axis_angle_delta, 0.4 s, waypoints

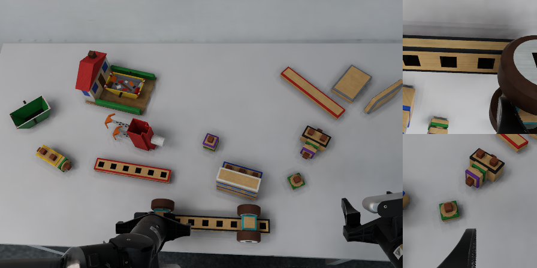R 168 -276 169, 76 11 -64, 15 -99 1, 77. L 155 129 76, 46 -2 -89, 2 100 -1, 31. Camera 1 -6 849, 41 6 -91, 1 -100 -6

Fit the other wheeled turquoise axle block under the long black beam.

right position: 0.0 0.0 0.0; gripper: 7.7
left position: -0.1 0.2 -0.5; rotation: 0.56 -0.01 -0.83 1.1; gripper: 0.0
